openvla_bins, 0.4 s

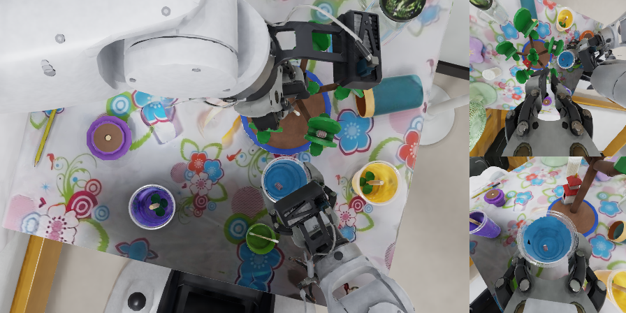R 81 36 742, -45 -75 49, 87 -48 6, 75. L 59 -64 534, 39 13 91, 3 99 -15, 3. Camera 849, 2 -6 -100

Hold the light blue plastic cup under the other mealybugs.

154 106 121 128 128 128 145 135 134 142 121 129 132 0
